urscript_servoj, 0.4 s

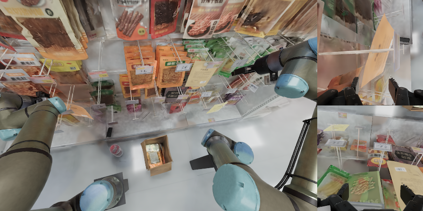R joints 45 -128 111 -96 -70 -42, 374 -420 854, 50 0 -87, -3 100 -2, 87. L joints 109 -83 115 -144 -106 -68, 519 613 606, 41 -14 -90, -90 7 -43, 55. Camera 24 160 1314, 45 -20 -87, -25 -96 9
servoj([0.7905, -2.2329, 1.9341, -1.6727, -1.2156, -0.7257]) # right
rq_move(0) # right
servoj([1.9022, -1.4428, 2.0051, -2.5131, -1.8504, -1.1821]) # left
rq_move(96) # left

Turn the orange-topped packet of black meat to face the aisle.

servoj([1.8373, -1.4188, 2.0259, -2.5844, -1.7359, -1.2502]) # left
rq_move(97) # left
